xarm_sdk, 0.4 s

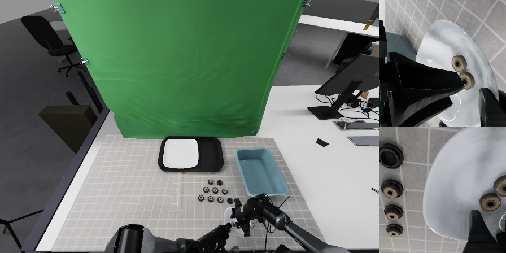R 140 -163 94, -3 23 -97, -99 -10 0, 29. L 107 -124 84, 40 -63 -66, -37 55 -75, 3. Camera -48 33 923, 69 1 -72, 0 -100 -2
right.set_servo_cartesian([140.4, -162.8, 94.3, 179.7, 13.6, -84.0])
right.set_gripper_position(244)
left.set_servo_cartesian([106.6, -123.7, 83.6, -131.6, -1.1, -147.1])
left.set_gripper_position(29)

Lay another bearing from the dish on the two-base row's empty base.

right.set_servo_cartesian([138.9, -160.4, 95.0, 179.1, 14.1, -84.7])
right.set_gripper_position(241)
left.set_servo_cartesian([106.5, -123.5, 83.4, -131.7, -1.2, -147.0])
left.set_gripper_position(0)
